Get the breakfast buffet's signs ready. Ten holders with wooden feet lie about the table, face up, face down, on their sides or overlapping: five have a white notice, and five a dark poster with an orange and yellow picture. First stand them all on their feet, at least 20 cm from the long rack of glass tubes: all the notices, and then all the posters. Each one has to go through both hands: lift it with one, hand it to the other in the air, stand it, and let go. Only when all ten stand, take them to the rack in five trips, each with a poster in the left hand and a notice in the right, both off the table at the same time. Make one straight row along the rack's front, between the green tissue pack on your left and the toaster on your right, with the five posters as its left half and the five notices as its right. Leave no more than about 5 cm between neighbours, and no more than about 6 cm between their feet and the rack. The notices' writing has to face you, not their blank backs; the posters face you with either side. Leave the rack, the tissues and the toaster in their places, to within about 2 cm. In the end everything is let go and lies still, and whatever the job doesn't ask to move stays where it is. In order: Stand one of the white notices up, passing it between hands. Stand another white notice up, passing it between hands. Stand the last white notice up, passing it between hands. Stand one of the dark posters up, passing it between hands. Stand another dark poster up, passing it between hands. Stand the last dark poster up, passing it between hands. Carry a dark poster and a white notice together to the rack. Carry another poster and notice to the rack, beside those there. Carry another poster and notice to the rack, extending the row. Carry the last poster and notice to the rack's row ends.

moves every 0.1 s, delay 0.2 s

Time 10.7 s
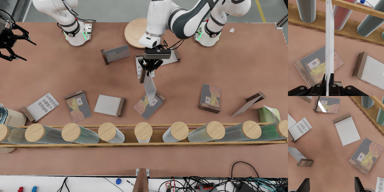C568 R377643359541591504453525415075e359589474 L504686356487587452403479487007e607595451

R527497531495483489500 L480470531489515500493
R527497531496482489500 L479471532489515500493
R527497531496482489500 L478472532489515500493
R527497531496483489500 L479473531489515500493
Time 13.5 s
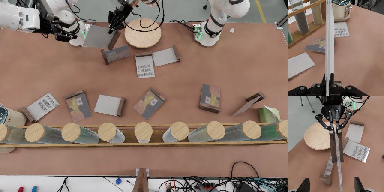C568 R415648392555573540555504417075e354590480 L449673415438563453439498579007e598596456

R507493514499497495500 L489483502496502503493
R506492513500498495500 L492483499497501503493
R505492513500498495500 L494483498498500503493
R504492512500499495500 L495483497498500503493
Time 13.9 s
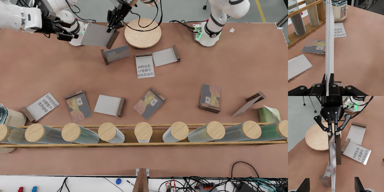C568 R417648393555573541558502418075e354590480 L447673418437563454441500581007e597597455

R504492512500499496500 L495483497498500503493
R503492511500499496500 L495483497498500503493
R502493510500499497500 L496485497498500502493
R501495507 L498489498
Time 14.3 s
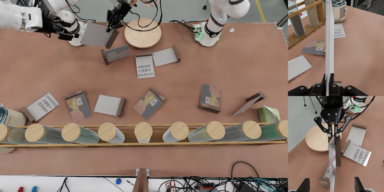C568 R417648394556572541558502419075e354590480 L446672418436562454442500581007e597597455

R500498504 L500494499
L502498499
L503500499
R501502498 L503500498
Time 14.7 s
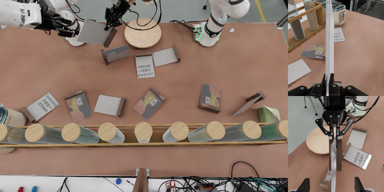C568 R418646397557571541559500419075e353591482 L445669417435560454442500581007e597597455

R501501497 L503500499
R501501497 L503500499
R501501497 L503500500
R501501497 L503500500
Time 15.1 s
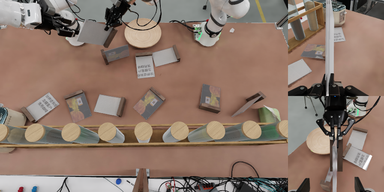C568 R418646397557571542559500419075e352591483 L445669417435560454442500581007e597597455

R501501497 L503500500
R501501497 L503500500
R501501497 L503500500
R501501497 L503501500
R501501497 L502501500
R501501497
R501501497
R501500497
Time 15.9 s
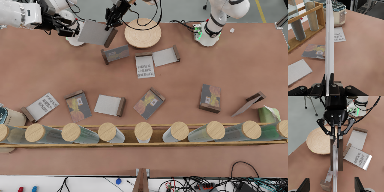C568 R418646397557571542559500419075e352591483 L446669417435560453442501581007e597596456

R501500497
R500500498
hold
hold
hold
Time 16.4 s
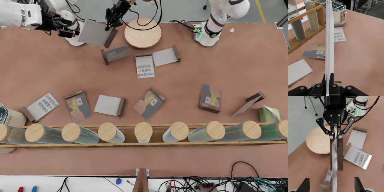C568 R418647397557571542559500419075e352590482 L446669417435560453442501581007e597596456

hold
hold
hold
hold
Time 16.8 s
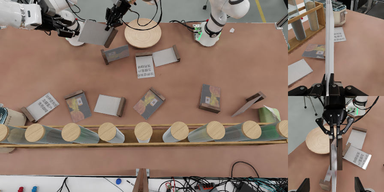C568 R418646396557571541559500419075e353590482 L446669417435560453442501581007e597596456

R508510506500501500493
R517520511500501500493
R525530517500502499485
R528537521500502499492
R520529519499502499460
R510517516499502499460
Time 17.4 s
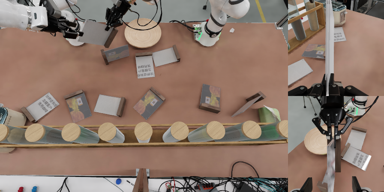C568 R423651397557571541559500419064e353590482 L446669417435560453442501581007e597596456

R502505512498502499460
R498499510498502498460
R497497509498502498474
R497497509498502498481 L499499502
